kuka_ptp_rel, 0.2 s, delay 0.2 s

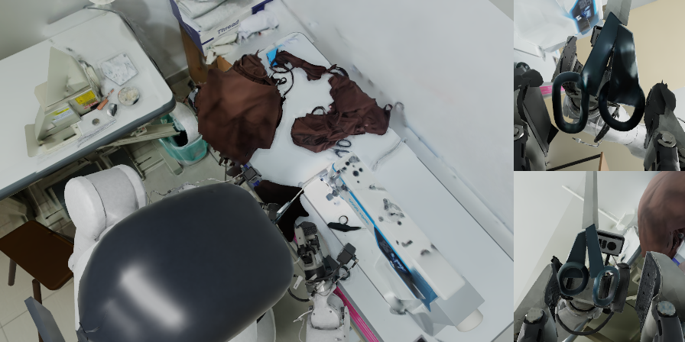R joints -68 -51 34 -88 7 -48 9, 343 12 172, 30 91 30, 55 9 -83, 61. L joints 115 -98 -96 -107 2 -36 -57, 305 80 170, 65 -74 16, -30 -6 95, 73. Camera 128 -78 1167, 20 28 -94, 82 -58 0

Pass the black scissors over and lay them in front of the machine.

R: PTP_REL {A1 0.28, A2 -0.78, A3 -0.02, A4 -0.20, A5 -0.23, A6 1.10, A7 0.04}
R: GRIP(60.0)
L: PTP_REL {A1 0.05, A2 0.05, A3 0.02, A4 0.04, A5 -0.03, A6 0.01, A7 0.07}
L: GRIP(52.6)
